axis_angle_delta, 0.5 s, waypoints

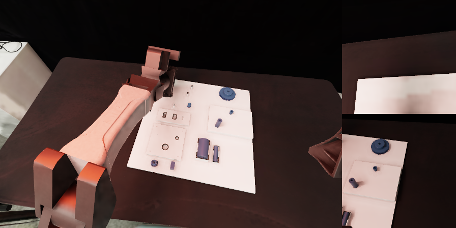R 332 -252 221, 75 0 -66, -1 -100 -2, 28. L 637 58 38, 76 -20 -62, -26 -97 0, 27. Camera 225 38 528, 53 0 -85, 1 -100 1

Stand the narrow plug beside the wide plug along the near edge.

right position: 0.0 0.0 0.0
left position: 0.0 0.1 -0.7; rotation: 0.24 0.85 -0.46 0.7; gripper: 2.6
